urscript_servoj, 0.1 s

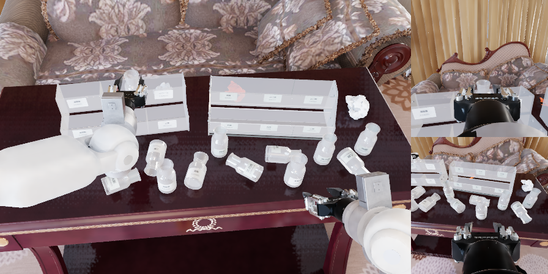R joints -82 3 53 134 118 -37 43, 467 -274 102, 73 13 -67, 17 -99 0, 57. L joints 144 56 -89 -86 -107 -16 -45, 791 157 148, 98 -1 -20, -1 -100 0, 49. Camera -3 -11 838, 65 -2 -76, -2 -100 1
servoj([-1.4389, 0.0462, 0.9286, 2.3464, 2.0561, -0.6455, 0.7567]) # right
rq_move(114) # right
servoj([2.5073, 0.9858, -1.5596, -1.5011, -1.8689, -0.2721, -0.7804]) # left
rq_move(133) # left

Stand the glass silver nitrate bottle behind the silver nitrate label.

rq_move(115) # right
servoj([2.4445, 0.8735, -1.5401, -1.6494, -1.8437, -0.2396, -0.7268]) # left
rq_move(131) # left
